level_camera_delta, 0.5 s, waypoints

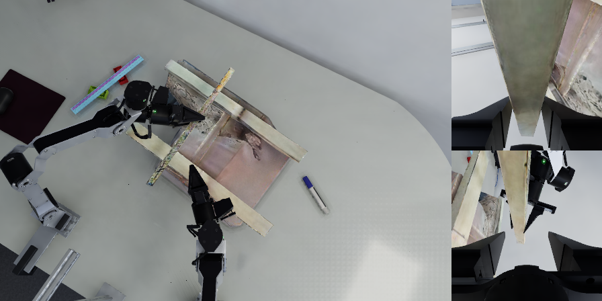R -90 1005 260, -28 -1 96, 0 -100 -2, 68. L -81 1025 419, 95 32 1, -32 93 19, 37. Camera 1290, -1 95 30, 100 1 0

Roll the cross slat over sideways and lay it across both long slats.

R479500570499500500499 L496481493478501465485
